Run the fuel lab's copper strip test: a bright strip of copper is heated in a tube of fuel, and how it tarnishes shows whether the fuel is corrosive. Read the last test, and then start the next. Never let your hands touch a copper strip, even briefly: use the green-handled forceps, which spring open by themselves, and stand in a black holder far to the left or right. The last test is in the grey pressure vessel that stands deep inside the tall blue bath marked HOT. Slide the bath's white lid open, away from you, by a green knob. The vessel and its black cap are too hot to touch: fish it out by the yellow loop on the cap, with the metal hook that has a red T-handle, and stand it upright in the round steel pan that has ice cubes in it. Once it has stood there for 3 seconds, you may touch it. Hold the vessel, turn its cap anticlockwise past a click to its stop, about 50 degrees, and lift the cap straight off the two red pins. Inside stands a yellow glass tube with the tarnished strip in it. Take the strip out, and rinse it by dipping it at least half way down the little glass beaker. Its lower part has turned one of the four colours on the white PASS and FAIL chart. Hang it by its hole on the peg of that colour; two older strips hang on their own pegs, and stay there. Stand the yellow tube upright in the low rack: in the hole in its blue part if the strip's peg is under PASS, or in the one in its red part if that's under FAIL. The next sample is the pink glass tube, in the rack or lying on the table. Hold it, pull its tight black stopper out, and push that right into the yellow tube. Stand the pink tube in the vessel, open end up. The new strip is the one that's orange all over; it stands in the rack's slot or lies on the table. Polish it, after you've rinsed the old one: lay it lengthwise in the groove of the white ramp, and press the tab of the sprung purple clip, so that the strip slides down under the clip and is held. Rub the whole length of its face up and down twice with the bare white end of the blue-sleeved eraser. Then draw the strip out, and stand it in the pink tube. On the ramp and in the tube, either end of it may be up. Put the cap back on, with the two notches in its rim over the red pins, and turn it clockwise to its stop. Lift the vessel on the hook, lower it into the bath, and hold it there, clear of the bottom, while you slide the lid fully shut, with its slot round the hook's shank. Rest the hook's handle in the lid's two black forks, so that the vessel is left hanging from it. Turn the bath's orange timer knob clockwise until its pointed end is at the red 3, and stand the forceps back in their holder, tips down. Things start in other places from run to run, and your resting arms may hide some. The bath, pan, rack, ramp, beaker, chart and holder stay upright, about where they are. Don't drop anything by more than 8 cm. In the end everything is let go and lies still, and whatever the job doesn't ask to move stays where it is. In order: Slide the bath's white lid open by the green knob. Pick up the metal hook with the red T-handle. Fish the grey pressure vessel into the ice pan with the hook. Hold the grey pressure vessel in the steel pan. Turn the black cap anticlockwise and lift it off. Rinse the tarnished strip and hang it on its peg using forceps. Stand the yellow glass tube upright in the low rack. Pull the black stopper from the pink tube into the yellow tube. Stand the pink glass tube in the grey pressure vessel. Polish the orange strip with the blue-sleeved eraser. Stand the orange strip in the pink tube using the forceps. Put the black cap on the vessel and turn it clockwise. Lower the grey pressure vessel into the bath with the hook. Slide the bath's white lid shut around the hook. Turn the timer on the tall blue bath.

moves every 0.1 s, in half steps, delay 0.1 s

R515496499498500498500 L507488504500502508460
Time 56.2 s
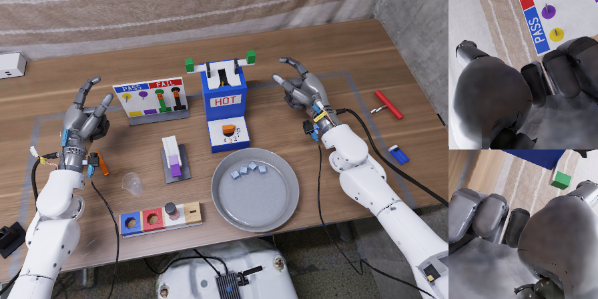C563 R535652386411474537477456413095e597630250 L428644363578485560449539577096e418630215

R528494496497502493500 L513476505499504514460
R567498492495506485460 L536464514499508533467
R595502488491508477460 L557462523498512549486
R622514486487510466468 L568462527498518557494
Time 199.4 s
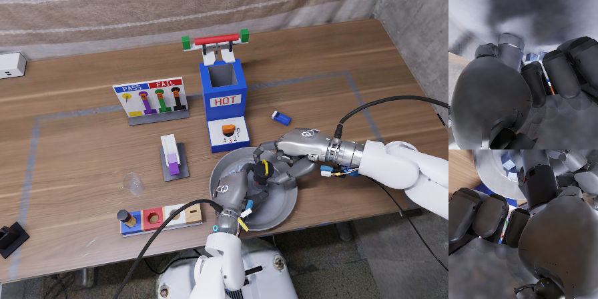C563 R525668321433569473538501407044e624611234 L524685320557576530453500588038e452642195

R508506492498558498490 L507500495
R508506492498558500490 L507500495
R508506492498558500490 L507500495
R506506493498558500490 L507500495
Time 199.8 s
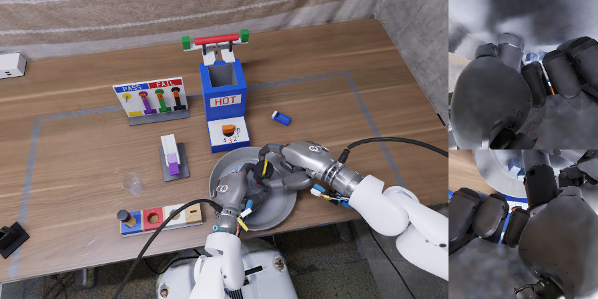C563 R526668320428570501500501400044e623614216 L525685320557576530453500588038e452642195

R503506495498558502490 L505500495
R501506494498558502490 L503500497
R501506494498558502490
R499508496495536503490
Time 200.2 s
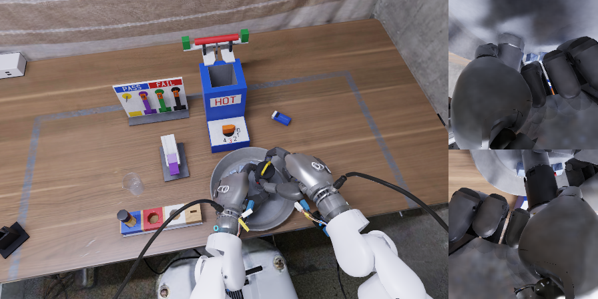C563 R526668320433570526466502406044e616622206 L525685319557576530454500589038e452642195

R497508497495514503490e486514509
R500506500e504500511
R500506500
R500506500
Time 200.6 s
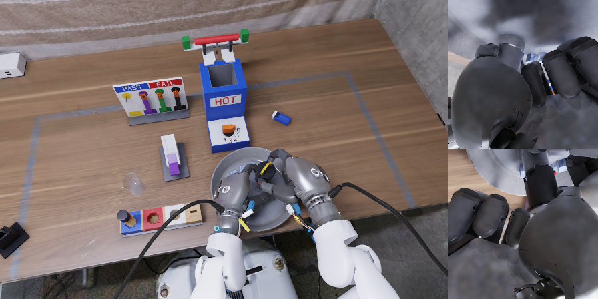C563 R526668320436569533455501411044e610627206 L526685319557576530454500589037e452642195

R502506500
R502506500
R502506498
R502506498
R502506500
R502506500
R502506500
R502506498
R502506498498500500523 L498500500500500500526
R502506500500500500523 L498500500500500500526
R502506500500500500515 L498500500500500500516
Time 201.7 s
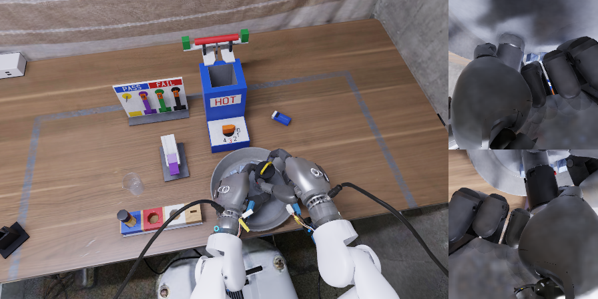C563 R527669320436570532455500411060e610627206 L526685319558576530454500589055e452642195

L496502501
R498496502 L497500503
R498496502
hold
R500490498 L492496498
R503484497 L487490495
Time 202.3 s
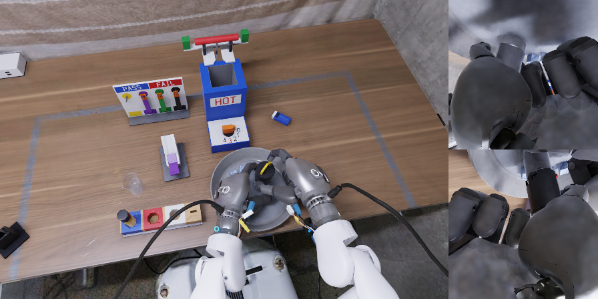C563 R526668320436569533455500411061e611627206 L526685319558576530454500589057e451642194

R510462494 L470476487
R516446493 L457466480
R514414501503496497475 L431446479512500503481
R509394506506492493475 L412432481521504505481
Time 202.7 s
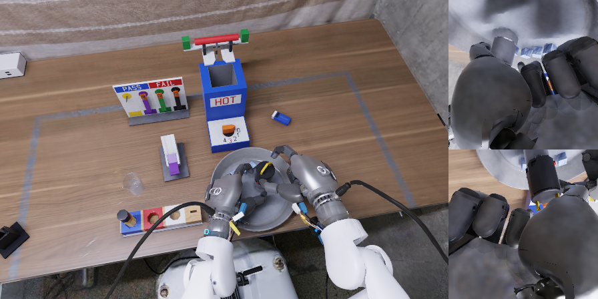C563 R529659318436570531456500410050e614625210 L518678316557576531455498589050e443640189

R485392548511488488489 L395428492535508508492
R465406585513484486500 L389426504547510508500
R453422611518480483500e485504644 L381434513553510510500
R453434621519480480500 L378442516553510511500
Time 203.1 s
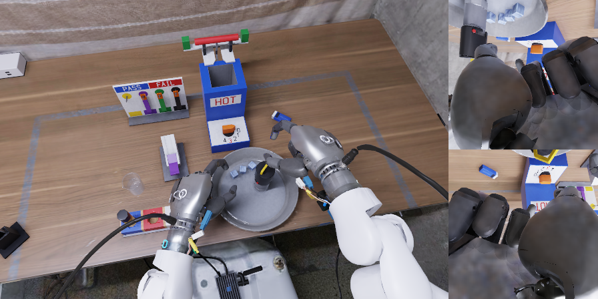C563 R524642331440574530466511407037e616622229 L498662315558565549461468587039e426634183

R453448623519480478500 L384460518545508512500
R452450627519478478500 L391470519537508510500
R454460627519478478500 L423494516523504507500
R455464629520478476500 L450514514511502505500
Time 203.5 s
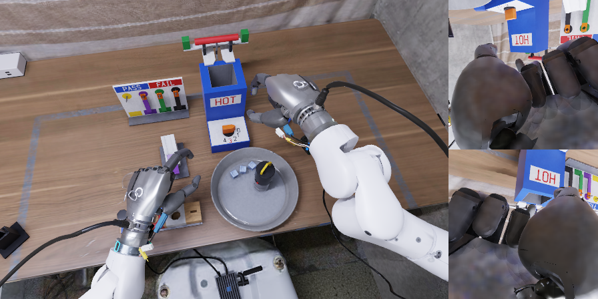C563 R514633354447579531484526405037e610620251 L478656318557554562468444577039e414628184

R454472629517478477500 L483514504
R454476629517480477500 L493506503
R453484631517482479500
R452490629514482481500
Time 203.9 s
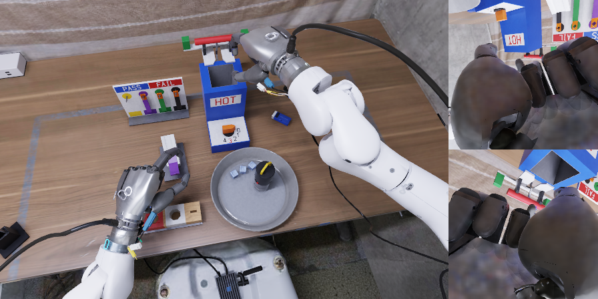C563 R506629375454582533501538407037e603615267 L476657319557553563469443576039e413627186

R458508618512486484500
R464518609511490488500
R474526572504492491500
R484524546501496494500
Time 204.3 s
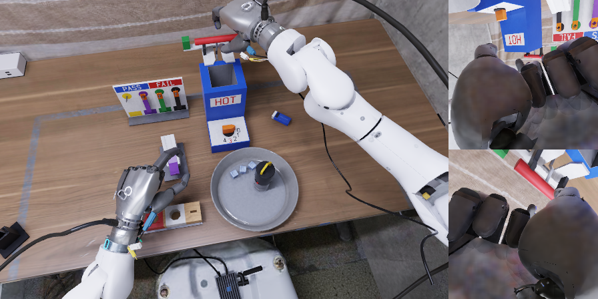C563 R497631398459584535515544412037e592610280 L476657319557553563469443576039e413627186

R495512523
R498508508
hold
hold
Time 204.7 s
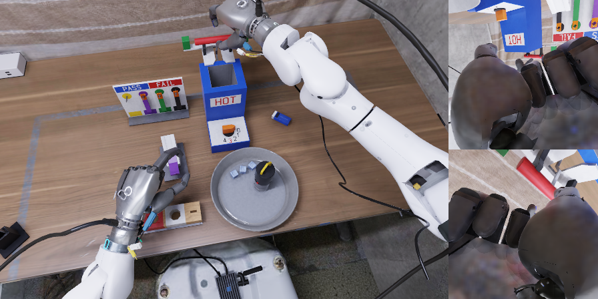C563 R496633401459584535516545412037e588608283 L476657319557553563469443576039e413627186

hold
R491518502
R486536507
R487538505
R495528503
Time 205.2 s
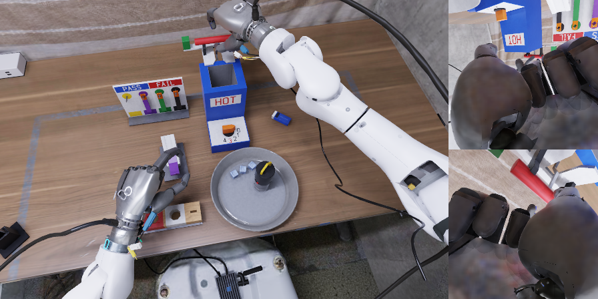C563 R494638402459584535516545412037e586609283 L476657319557553563469443576039e413627186

R500512502500500498469
R500504502500500498469
R498500500500500500490
R500502500500500500494
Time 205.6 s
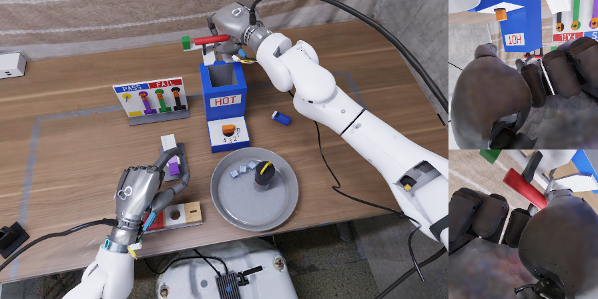C563 R494639402460584536516545412016e586609283 L476657319557553563469443576039e413627186

R500502500500500500494
R500500500500500500494
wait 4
R500476500
R500454500
R502422498
R507404497502498500490
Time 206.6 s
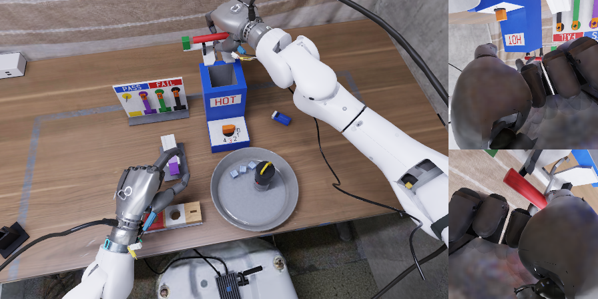C563 R493633401460585534517544412016e588608283 L476657319557553563469443576039e413627186

R519418451502488500490
R532440409500478500490
R544476383498470498490
R545492379499466496490
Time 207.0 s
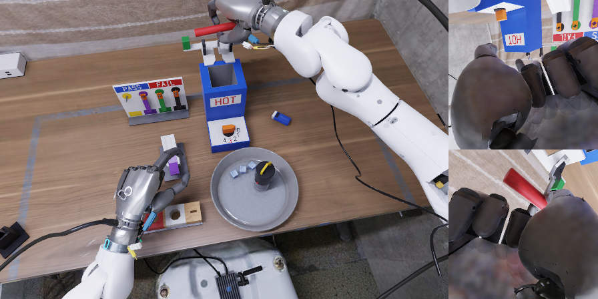C563 R498621386455585527529543414016e600604279 L476657319557553563469443576039e413627186

R547500379499464496490
R547502379499460496490
R549508380497460495490
R548512382497460495490
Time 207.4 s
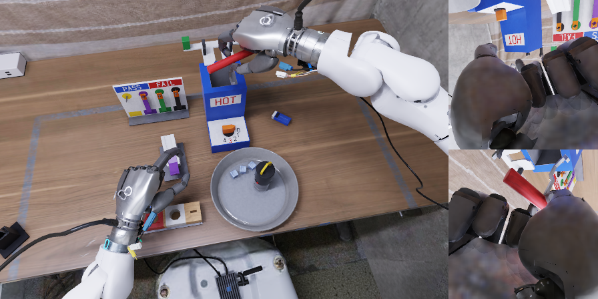C563 R505622361451586512553540425016e616597268 L476657319557553563469443576039e413627186

R546518383497460495490
R546522383497462495490
R547530385497468495490
R545536385497472495490
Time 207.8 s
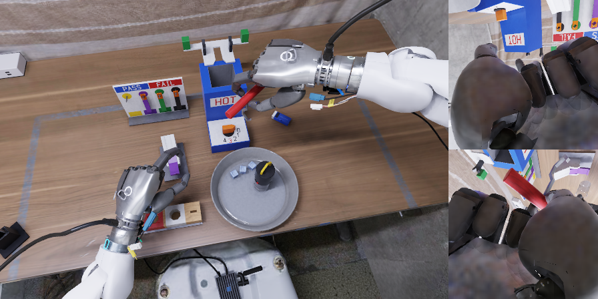C563 R512625340451587499570538439016e625588261 L476657319557553563469443576039e413627186

R531554413497480497490e518488465
R520570445498488498490e503522476
R509556477
R504532493
